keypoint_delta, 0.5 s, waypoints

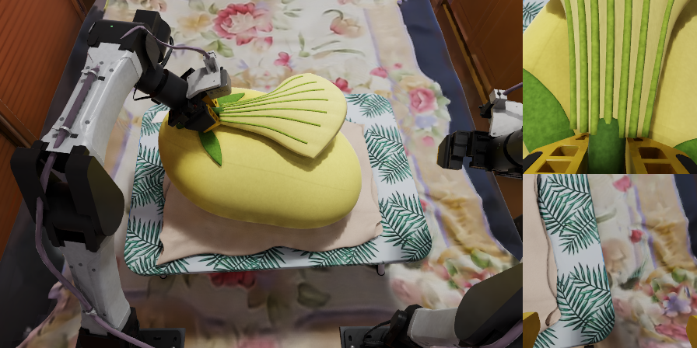R 398 564 347, 6 91 40, 99 1 -16, 94. L -92 563 449, 66 75 3, 8 -4 -100, 18. Camera 1065, 0 87 49, 100 0 0

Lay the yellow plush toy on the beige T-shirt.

R499500500498500501507498499 L501499500501501460495503540
